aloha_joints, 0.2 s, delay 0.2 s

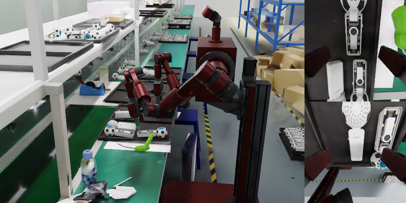R joints 127 -109 -66 -117 -50 139 -50, 329 -341 110, -5 0 -100, 1 -100 0, 92. L joints -128 -121 143 -66 -30 117 111, 398 -13 92, -26 1 -97, -1 100 1, 92. Camera 73 1705 861, 14 -93 -34, -99 -15 0
[-2.235, -2.112, 2.494, -1.146, -0.524, 2.051, 1.930, 1.00, 2.220, -1.909, -1.147, -2.046, -0.868, 2.435, -0.871, 1.00]

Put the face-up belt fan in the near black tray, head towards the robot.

[-2.251, -2.120, 2.483, -1.164, -0.535, 2.080, 1.917, 1.00, 2.220, -1.909, -1.147, -2.046, -0.868, 2.435, -0.871, 1.00]
